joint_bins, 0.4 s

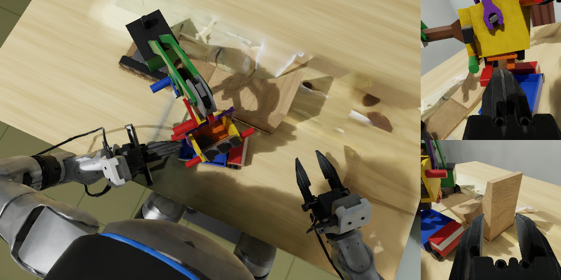R joints -26 -71 87 -1 55 -60 -1, 259 -124 142, 70 71 -2, 71 -70 3, 34. L joints 0 66 -62 10 -9 -68 18, 188 104 107, 64 -76 11, -70 -63 -32, 0. Camera 107 -5 712, 19 9 -98, 43 -90 0

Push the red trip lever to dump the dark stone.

128 128 128 128 128 128 128 102 120 130 123 135 115 121 120 0
